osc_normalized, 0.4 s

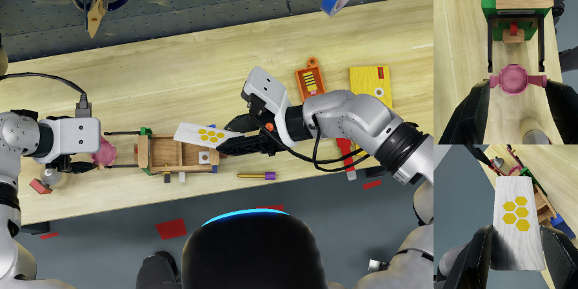R 255 0 173, 0 87 -50, 73 -34 -59, 42. L 270 211 114, -3 -51 -86, -100 7 -1, 49. Camera 103 32 1029, 17 -2 -99, -11 -99 0

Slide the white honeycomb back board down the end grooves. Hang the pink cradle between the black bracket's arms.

[0.000, 0.000, 0.000, 0.000, 0.000, 0.000, 1.00, -0.006, -0.005, -0.002, -0.001, 0.010, -0.010, 0.87]
